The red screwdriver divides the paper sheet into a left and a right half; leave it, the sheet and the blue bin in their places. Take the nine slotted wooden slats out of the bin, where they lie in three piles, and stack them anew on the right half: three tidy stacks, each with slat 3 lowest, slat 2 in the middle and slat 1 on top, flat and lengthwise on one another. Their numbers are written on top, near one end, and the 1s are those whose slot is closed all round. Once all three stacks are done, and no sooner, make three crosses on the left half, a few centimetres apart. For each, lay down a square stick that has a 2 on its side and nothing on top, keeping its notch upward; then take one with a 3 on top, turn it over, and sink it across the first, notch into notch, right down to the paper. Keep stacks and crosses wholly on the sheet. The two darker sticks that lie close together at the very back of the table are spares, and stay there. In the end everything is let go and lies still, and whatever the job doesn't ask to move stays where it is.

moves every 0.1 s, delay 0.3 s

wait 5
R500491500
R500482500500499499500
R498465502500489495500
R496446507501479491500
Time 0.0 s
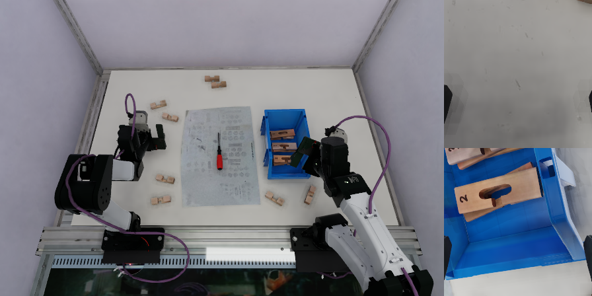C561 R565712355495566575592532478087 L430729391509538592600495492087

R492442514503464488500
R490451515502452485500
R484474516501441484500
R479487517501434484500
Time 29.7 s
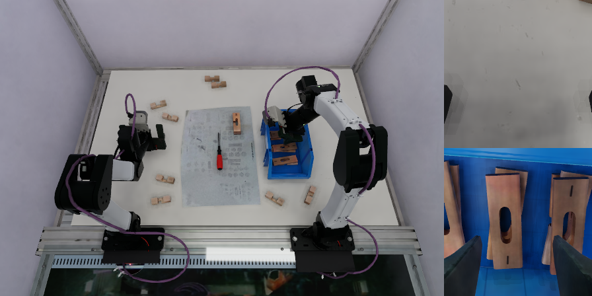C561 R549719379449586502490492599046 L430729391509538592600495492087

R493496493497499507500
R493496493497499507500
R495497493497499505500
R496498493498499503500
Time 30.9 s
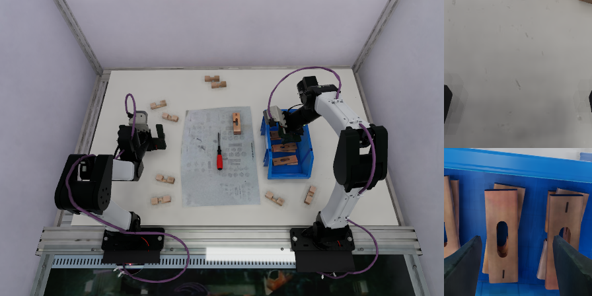C561 R547718378443582500488492599046 L430729391509538592600495492087

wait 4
R501507499500501500500
R500515498
R501523498499501500500
R500525501
R500517506
R500518505499500500500
R500519504497500499500
R500522502495500499500
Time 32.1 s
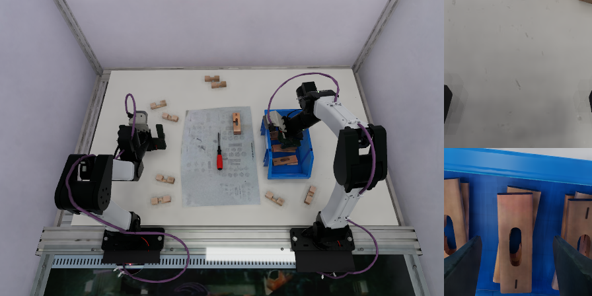C561 R547723376443582498488494599046 L430729391509538592600495492087

R500523501494500499500
R500521500495501499500
R500519500496500499500
R500518500496500499500
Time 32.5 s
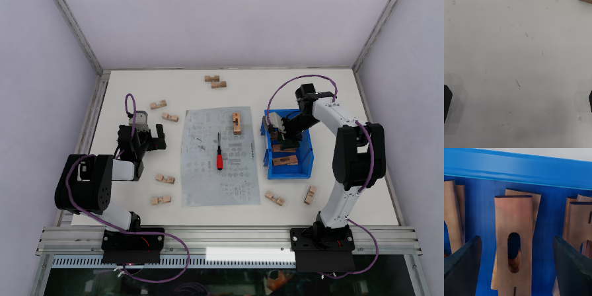C561 R547727376444582497488496599046 L430729391509538592600495492087

R501520499495500499500
R501518499495501499500
R501515500496501499500
R500511500
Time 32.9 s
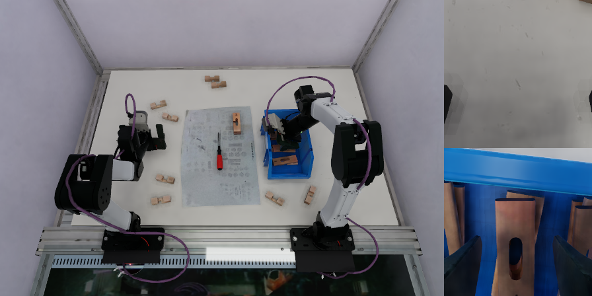C561 R547729376444583495488498599046 L430729391509538592600495492087

R500511500
R500511500
R501511500
R501510500
R501507500
R500503500
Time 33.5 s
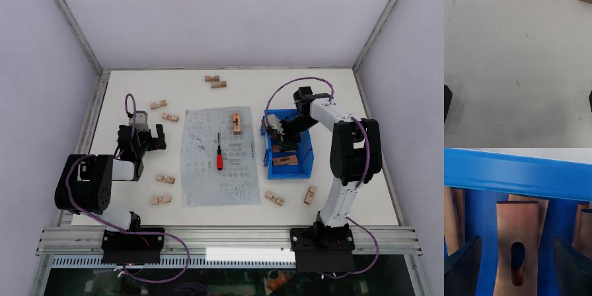C561 R547731376444583493488500599046 L430729391509538592600495492087

hold
hold
hold
hold
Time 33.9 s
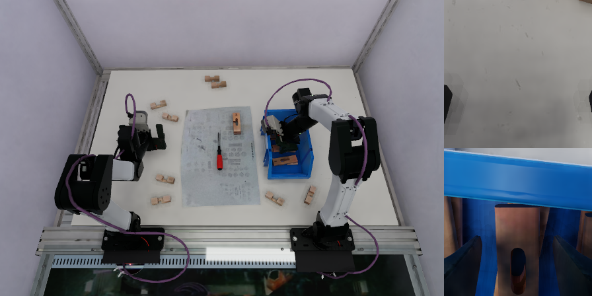C561 R547733376444583493489501599046 L430729391509538592600495492087

R501500499500500500460
R501500499500500500460
R501500499500500500465
R500499500500499500473
R500499500500499500473
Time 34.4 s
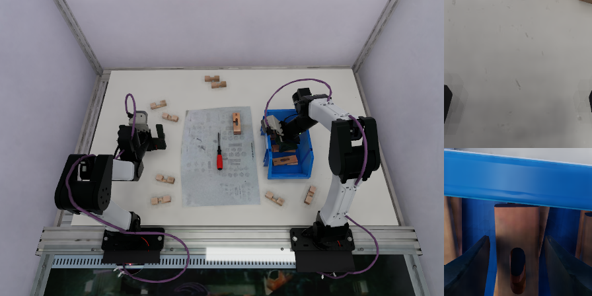C561 R548733376444583493489501599028 L430729391509538592600495492087

R500499500500499500473
R500490502502500500490
R500481502504500500490
R500457504506500501490
R499434506509500501490
R498408508511500502490
R498394509511500502490
R493397508506508501490
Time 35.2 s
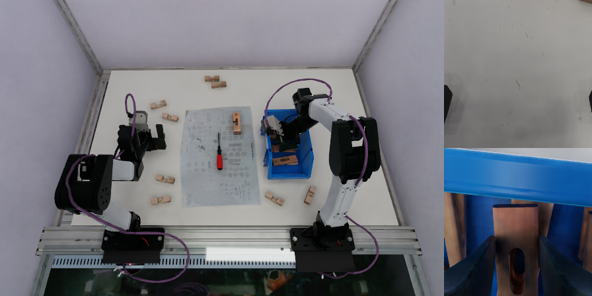C561 R548729375444583493489501599028 L430729391509538592600495492087

R489407504500517500490
R480429507496531500490
R474444512494542500490
R469463521494551500490
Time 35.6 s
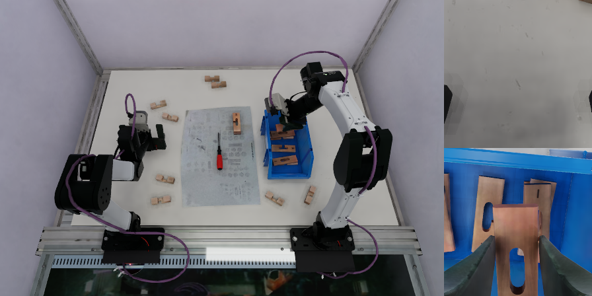C561 R546699383443582507494488599028 L430729391509538592600495492087

R466471532496557501490
R463484545500560503490
R461498552501560504490
R460513556502559505490
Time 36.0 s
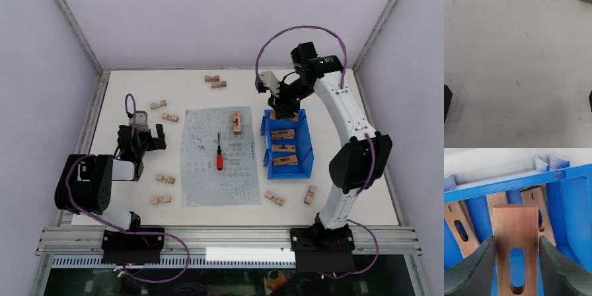C561 R537688385451585519529495596028 L430729391509538592600495492087

R459518559504557506490
R460522559508555507490
R461524558510554507490
R466531553512552507490
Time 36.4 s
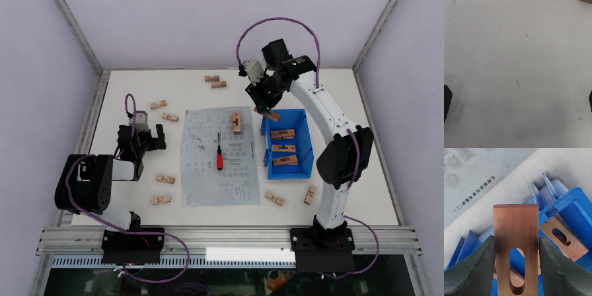C561 R526693393466588533567499574028 L430729391509538592600495492087

R470536551513550507490
R479537543513542506490
R485536537512536506490
R491527531512525505490
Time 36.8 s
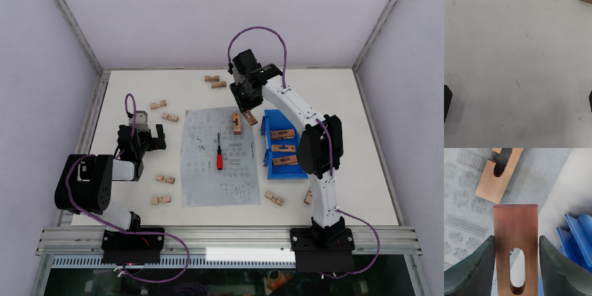C561 R513712405487589544594498533028 L430729391509538592600495492087

R495522524511517504490
R498516519510511503490
R497511517509507503490
R497503517509505502490
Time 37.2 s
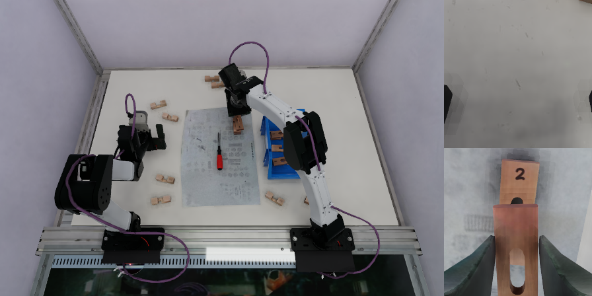C561 R510724409497587549599498510028 L430729391509538592600495492087

R497498517508504502490
R498495515508504501490
R499495514507503501490
R499495513506503501490
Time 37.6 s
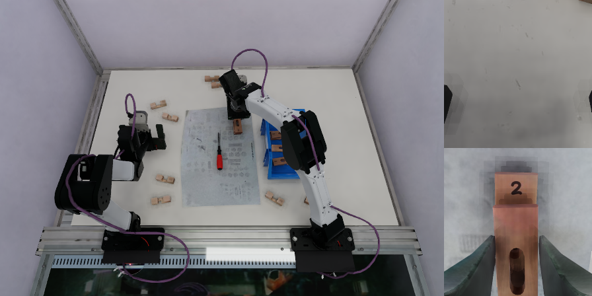C561 R510729410498586550600499505028 L430729391509538592600495492087

R499496512506503500490
R499496510505502500490
R499497507504502500490
R500497505
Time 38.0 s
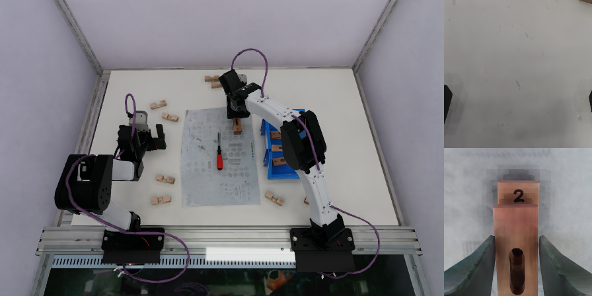C561 R510729412498585553600500504028 L430729391509538592600495492087

R499497503
hold
hold
hold
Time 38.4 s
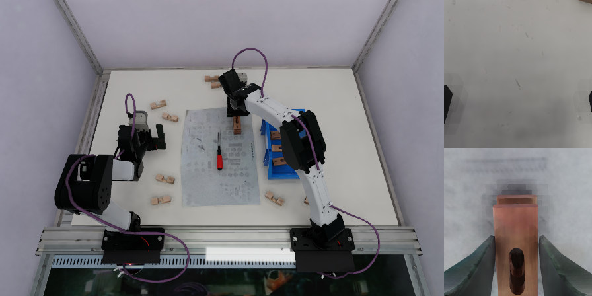C561 R510728414499583556600500502028 L430729391509538592600495492087

R500501500
R500504499499499500490
R500505499
R500507499498499499490
R499506498
R499505498
R499501499499499500519
R500498499500499500519
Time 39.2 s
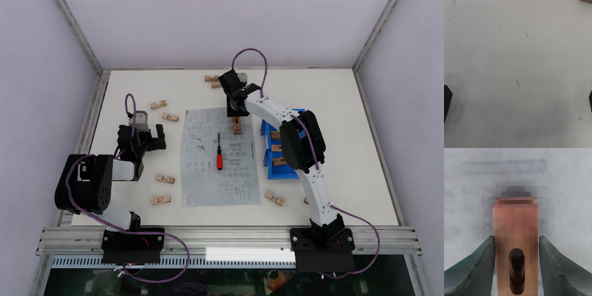C561 R510730414500583555600499501028 L430729391509538592600495492087

R500498500500499500519
R499498499
R499489500501499501500
R498480501503499503500
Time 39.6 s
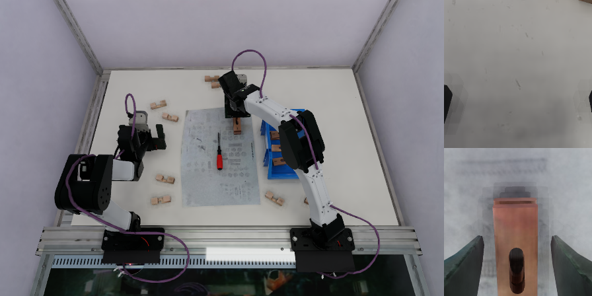C561 R510731414500584555600499501045 L430729391509538592600495492087

R499459501506496504500
R500438500509492505500
R506421494509480504500
R512410487509469502500
R526420475505460499500
R539438467501455495500
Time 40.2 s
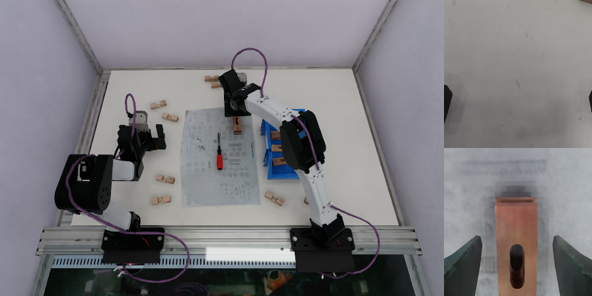C561 R510726414498582557600500504046 L430729391509538592600495492087

R546461457498452491500
R547474451496450490500
R546485445496447491500
R544488443497445493500
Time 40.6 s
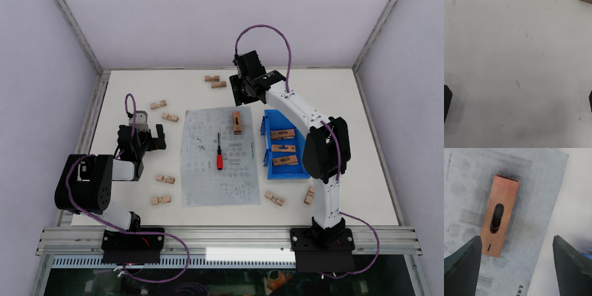C561 R519700410477577559592498538046 L430729391509538592600495492087

R543499442498444495500
R540507442499443498500
R533522445499443500500
R527532448499443502500
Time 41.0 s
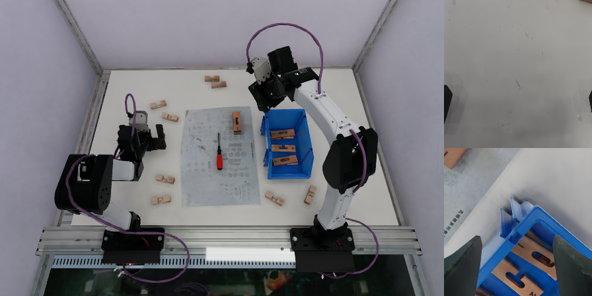C561 R533696399465582546571492570046 L430729391509538592600495492087

R516545457500450504500
R507553464500456505500
R497549474500469506500
R492542484501480507500
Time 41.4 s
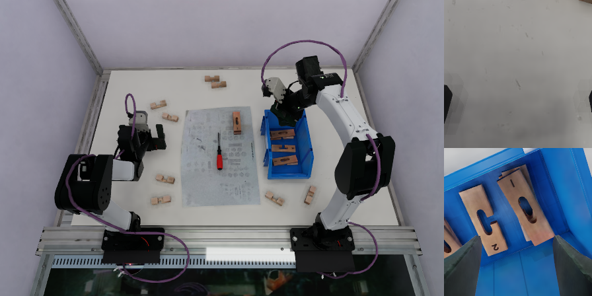C561 R549705385452585521527491596046 L430729391509538592600495492087

R491526493501489508500
R491512496501494508500
R492502497501496508500
R493501495499497507500
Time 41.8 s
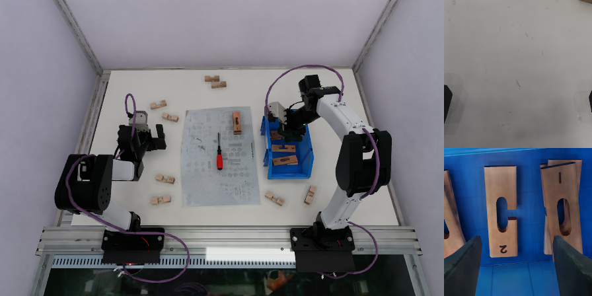C561 R550720379449586509504492600046 L430729391509538592600495492087

R493501492498497507500
R494502490497498506500
R495502490496499506500
R495501492497499504500
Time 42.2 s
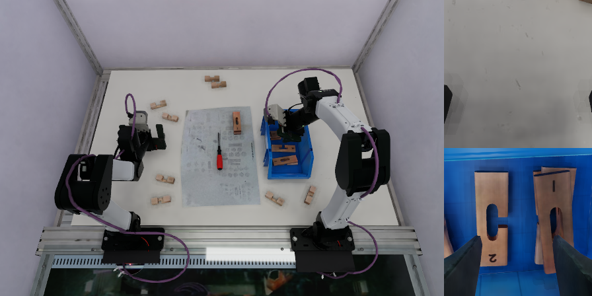C561 R549720381448584511502489599046 L430729391509538592600495492087

R496498496498499503500
R498499497
R499499497
R500500498
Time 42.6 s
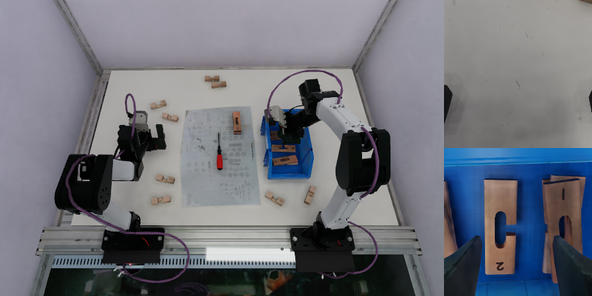C561 R548720379444582508501491600046 L430729391509538592600495492087

hold
hold
hold
hold
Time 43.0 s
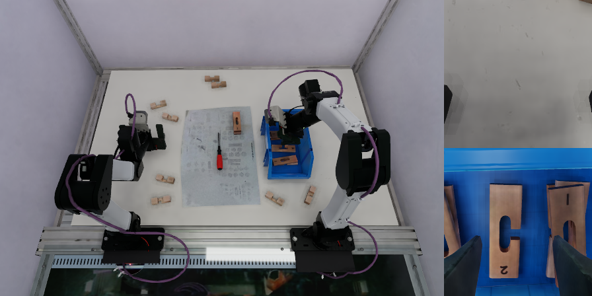C561 R548720379443582507501492600046 L430729391509538592600495492087

hold
R498494516505497496493
R496488530510494491493
R495485539513492489492
R496484541515491487500
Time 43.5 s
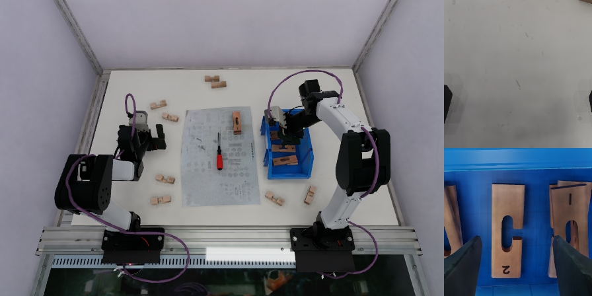C561 R548720378443582506501493600046 L430729391509538592600495492087

R499490526510493490500
R503495514506496492500
R504498506503498494500
R503498504503499496500
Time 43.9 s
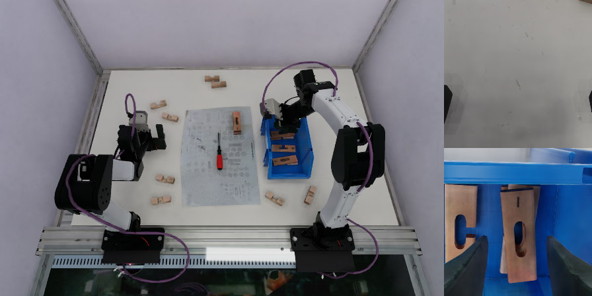C561 R546716389448585512493482598037 L430729391509538592600495492087

R503498505503499496500
R502497505503500497500
R502497505503500497500
R500497504
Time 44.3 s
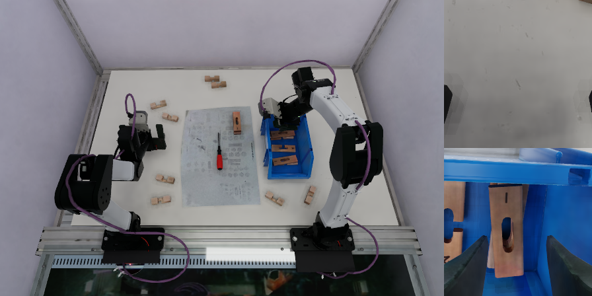C561 R547717389450586512491482598037 L430729391509538592600495492087

R499497504
R499497503
R499498503
R500498502
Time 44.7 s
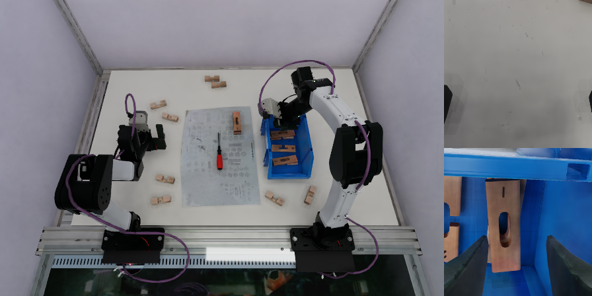C561 R547717390452587512490481598037 L430729391509538592600495492087

R500499502
hold
hold
hold
hold
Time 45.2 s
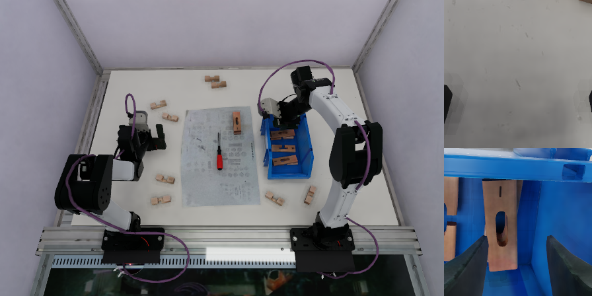C561 R547716391453587513490480597037 L430729391509538592600495492087

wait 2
R499508498501500501500
R500516498502500501500
R501524498
R502529497
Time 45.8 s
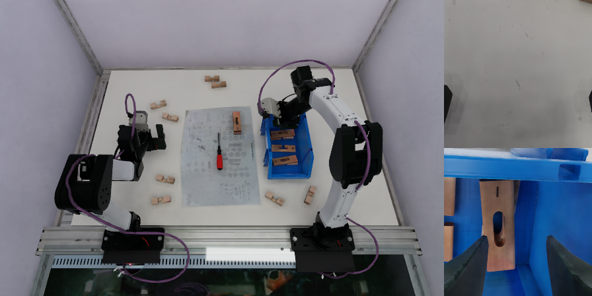C561 R547716391453587514490479597037 L430729391509538592600495492087

R501521499
R500520498499499500500
R501523495496500500500
R502526491494500499500
